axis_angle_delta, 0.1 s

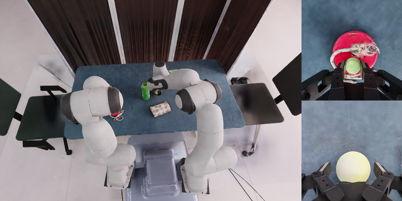R 600 22 31, 0 0 -100, -97 -22 0, 85. L 382 353 41, 0 0 -100, 76 -65 0, 28. Camera -145 37 1162, 49 3 -87, 6 -100 0

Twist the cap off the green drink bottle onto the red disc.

right position: -0.2 -0.1 0.0; rotation: -0.22 0.94 0.27 0.3; gripper: 8.5
left position: 0.0 0.0 0.0; rotation: 0.59 -0.75 -0.30 0.1; gripper: 0.0
